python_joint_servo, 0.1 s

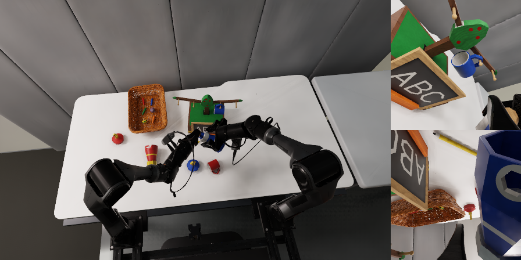R joints 19 93 -51 67 41 83, 301 -49 182, 20 69 -70, -93 37 9, 70. L joints -51 100 -34 -22 -56 -52, 320 -6 198, 81 -56 -19, -9 -43 90, 14. Camera -80 21 982, 47 -3 -88, -9 -100 -1
right.servo_j([0.333, 1.631, -0.884, 1.173, 0.720, 1.446])
right.gripper.move(0.070)
left.servo_j([-0.895, 1.745, -0.593, -0.391, -0.974, -0.903])
left.gripper.move(0.014)

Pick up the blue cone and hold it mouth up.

right.servo_j([0.340, 1.637, -0.896, 1.185, 0.716, 1.434])
right.gripper.move(0.069)
left.gripper.move(0.000)
